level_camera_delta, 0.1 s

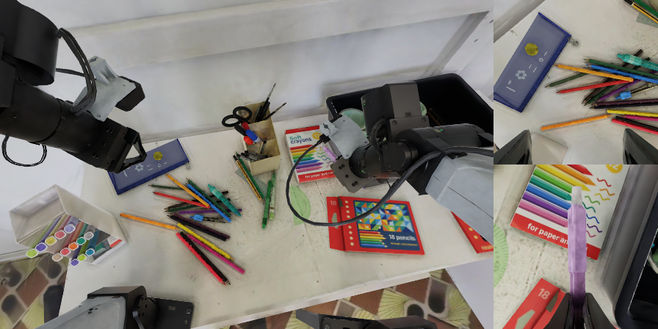R 198 433 248, -1 89 45, 82 -25 52, 10. L -227 310 223, 9 93 36, 90 8 -44, 63. Camera 567, -4 86 51, 100 4 0

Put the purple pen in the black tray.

R530504514498500501490 L513515494498515503489
